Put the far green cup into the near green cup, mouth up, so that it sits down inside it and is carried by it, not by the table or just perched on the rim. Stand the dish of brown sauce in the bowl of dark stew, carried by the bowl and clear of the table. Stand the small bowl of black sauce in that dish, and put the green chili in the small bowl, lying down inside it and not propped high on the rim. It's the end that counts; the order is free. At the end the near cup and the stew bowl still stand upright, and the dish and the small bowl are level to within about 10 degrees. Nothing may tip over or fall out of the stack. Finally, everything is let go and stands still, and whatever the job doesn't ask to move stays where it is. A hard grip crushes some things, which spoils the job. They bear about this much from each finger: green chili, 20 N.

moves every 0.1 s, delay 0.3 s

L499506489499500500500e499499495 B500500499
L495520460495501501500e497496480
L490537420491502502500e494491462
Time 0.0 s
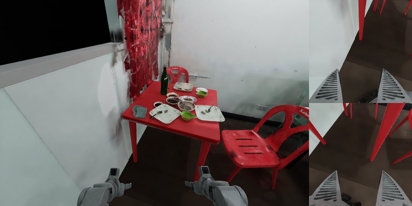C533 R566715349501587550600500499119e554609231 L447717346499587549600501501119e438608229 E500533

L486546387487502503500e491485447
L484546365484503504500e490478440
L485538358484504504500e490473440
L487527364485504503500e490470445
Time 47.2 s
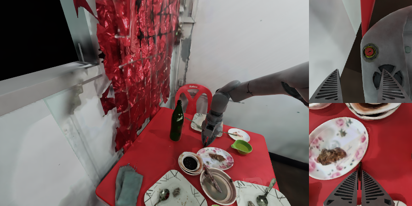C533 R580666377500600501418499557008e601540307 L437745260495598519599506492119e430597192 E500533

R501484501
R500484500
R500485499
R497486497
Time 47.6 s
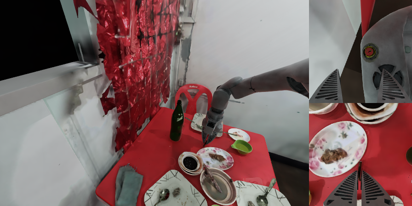C533 R580661377500600501418499557008e602537307 L437745260495598519599506492119e430597192 E500533

R496487495
R495487494
R495487494
R497491497
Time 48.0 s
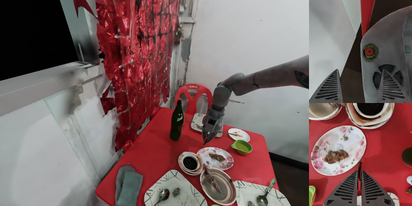C533 R579656376500600501418499557008e604533306 L437745260495598519599506492119e430597192 E500533

R500496500
R502498500
R501499500
R501499500
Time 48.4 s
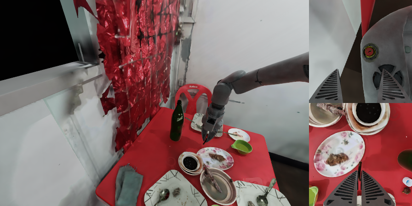C533 R577653374500600501418499557008e605529305 L437745260495598519599506492119e430597192 E500533

R501498500
R501499500
hold
hold
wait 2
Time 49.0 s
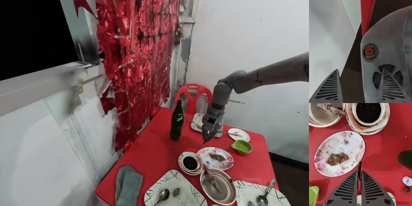C533 R577652374500600501418499557008e605529305 L437745260495598519599506492119e430597192 E500533

R495499497500497500500e499498501
R481498488499490500500e499494501
R464495477499480500500e497490501
R449491467499471501500e496485501
R444487459500466501500e496482501
R447485455500465500500e496481500
R454485456501467500500e496482500
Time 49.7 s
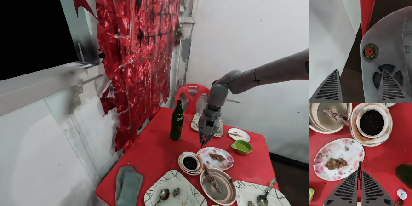C533 R568652367500600500409500541008e605526305 L437745260495598519599506492119e430597192 E500533

R466488464501473501500e497485500
R479491477500483501500e498490500
R491495491500493500500e498496500
R496498499
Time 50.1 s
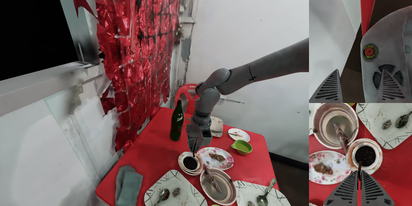C533 R549647350500600500400500497008e603520305 L437745260495598519599506492119e430597192 E500533

R498500501
hold
hold
hold
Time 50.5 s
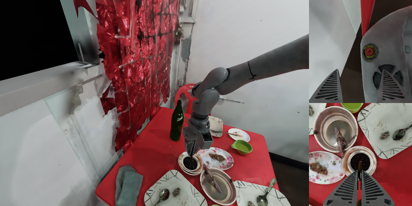C533 R545645346500600500401500487008e603518305 L437745260495598519599506492119e430597192 E500533

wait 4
R501502495
R501504491
R501507491
R502509494
R502512496
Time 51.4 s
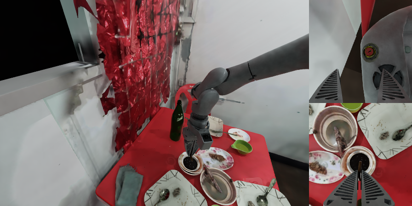C533 R545645345500600501401500486008e603518305 L437745260495598519599506492119e430597192 E500533

R502514495
R501510495
R501509496
R501511497
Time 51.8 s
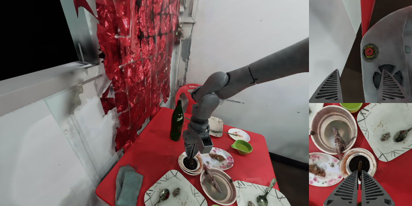C533 R545648344500600501401500486008e604519305 L437745260495598519599506492119e430597192 E500533

R501510497
R502509498
R502509499
R501509498
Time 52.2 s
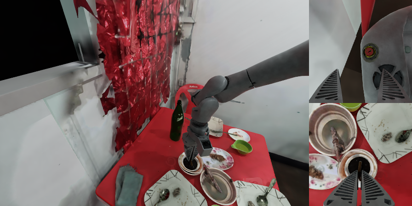C533 R545651343500600501401500486008e603521305 L437745260495598519599506492119e430597192 E500533

R501507498
R502505498
R502503499
R501503499500500500512
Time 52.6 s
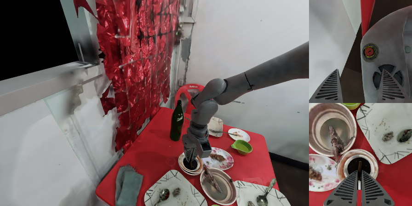C533 R545654343500600501401500486008e603522305 L437745260495598519599506492119e430597192 E500533

R501503499500500500512
R501503497499500500507
R501502498
R501495499
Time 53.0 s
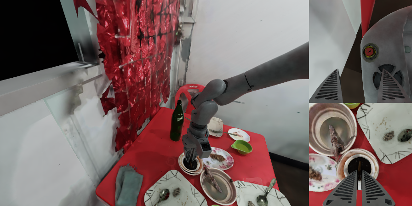C533 R545654343500600501401500486015e603522306 L437745260495598519599506492119e430597192 E500533

R500488499
R500487500
R500487502501500500540
R500486501501500500540
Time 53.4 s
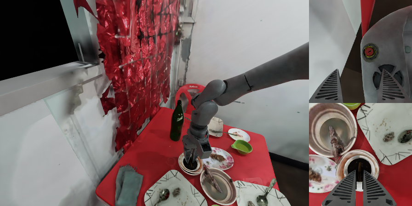C533 R545654342500600500401500486018e603522305 L437745260495598519599506492119e430597192 E500533

R500489502500500500540
R500494502500500500540
R500497502500500500536
R499497502501500500519
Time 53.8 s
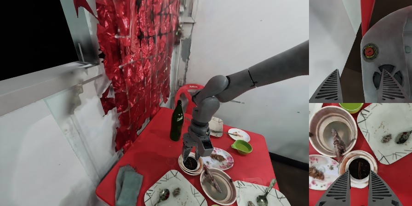C533 R545650342500600501401500486060e604520305 L437745260495598519599506492119e430597192 E500533

R499497502501500500506
R499497503
R500498503
R500499502
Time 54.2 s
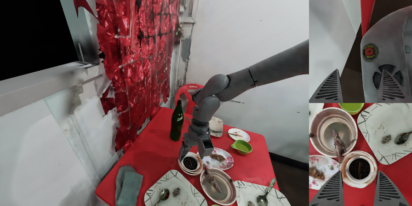C533 R545649342500600500401500486101e604519304 L437745260495598519599506492119e430597192 E500533

hold
hold
hold
R503500505500504501500e502502499
